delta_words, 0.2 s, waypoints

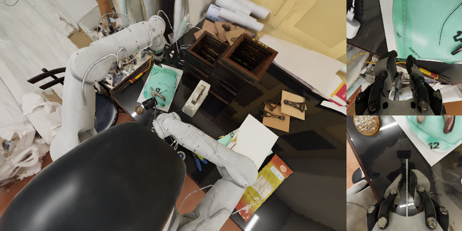R -73 742 208, -23 89 39, 86 1 50, 14. L -72 702 536, 3 99 10, -28 10 -95, 17. Camera 786, 1 96 28, 100 -1 0

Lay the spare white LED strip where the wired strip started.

R right 40 up 40 near 21 tipaway 1 cw 4 open 2 L down 1 near 12 cw 1 open 1
